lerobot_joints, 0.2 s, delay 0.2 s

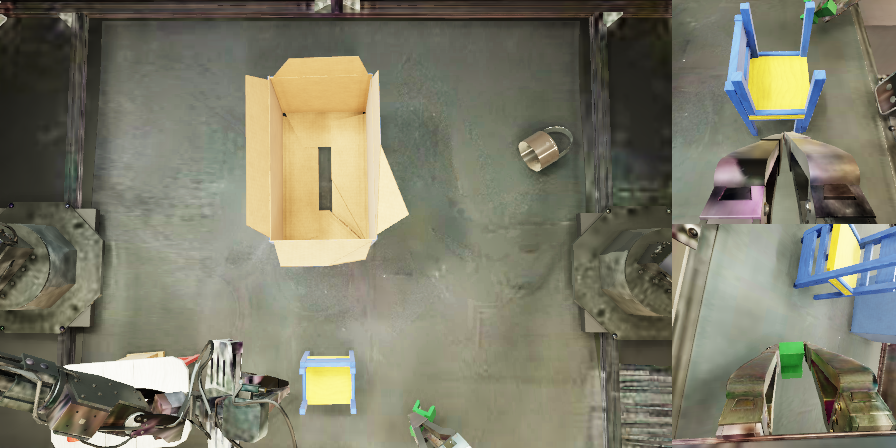R joints 55 24 16 -53 68 58, -227 -120 54, 49 55 -67, 69 23 69, 21. L joints -36 4 42 88 25 -114, -169 76 77, 0 -74 -67, -100 0 0, 0. Camera -11 -10 848, 10 1 -99, 1 -100 -1
{"right_j1.pos": 55.0, "right_j2.pos": 24.3, "right_j3.pos": 16.2, "right_j4.pos": -52.7, "right_j5.pos": 68.1, "right_j6.pos": 57.6, "right_grip.pos": 41, "left_j1.pos": -36.1, "left_j2.pos": 4.4, "left_j3.pos": 42.4, "left_j4.pos": 87.8, "left_j5.pos": 25.0, "left_j6.pos": -113.6, "left_grip.pos": 0}

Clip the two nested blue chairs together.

{"right_j1.pos": 53.1, "right_j2.pos": 18.9, "right_j3.pos": 20.7, "right_j4.pos": -51.2, "right_j5.pos": 62.6, "right_j6.pos": 38.0, "right_grip.pos": 0, "left_j1.pos": -36.1, "left_j2.pos": 4.4, "left_j3.pos": 42.4, "left_j4.pos": 87.8, "left_j5.pos": 25.0, "left_j6.pos": -113.6, "left_grip.pos": 0}
